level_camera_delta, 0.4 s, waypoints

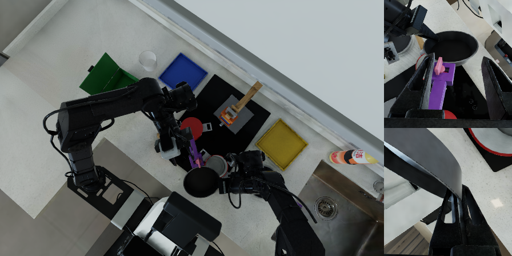R 93 774 -79, -57 81 -11, 81 58 3, 4. L -25 616 12, 37 54 -75, -93 16 -34, 47. Camera 900, 0 99 17, 100 0 0

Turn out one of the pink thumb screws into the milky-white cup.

R456511514478524491496 L496544519531517506491
